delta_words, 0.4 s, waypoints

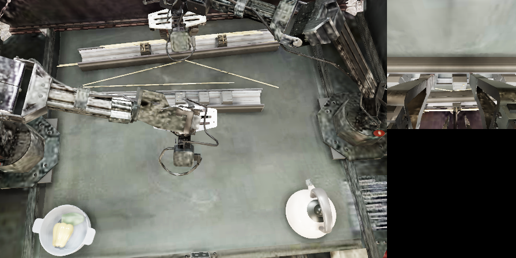R -46 736 569, 0 100 4, 99 -1 12, 52. L -23 749 331, -1 89 45, -100 0 -2, 52. Camera 831, 0 93 36, 100 0 0

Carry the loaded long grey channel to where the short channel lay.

R up 4 tipaway 0 open 1 L left 1 away 3 tipaway 0 open 1
